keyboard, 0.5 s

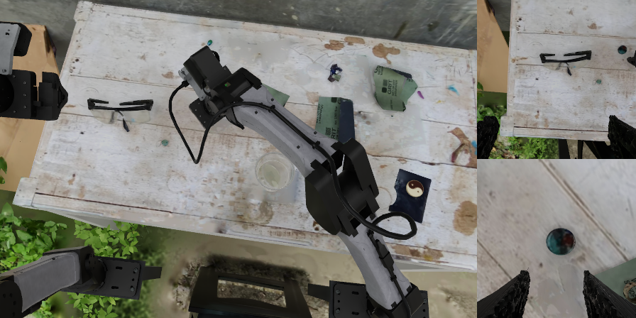R -62 765 369, -26 91 31, 76 0 65, 47. L -321 503 267, 4 89 45, 100 0 -9, 94. Camera 806, 1 95 30, 100 -1 0

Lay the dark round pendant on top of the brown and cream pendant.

R> a4 f19 w3
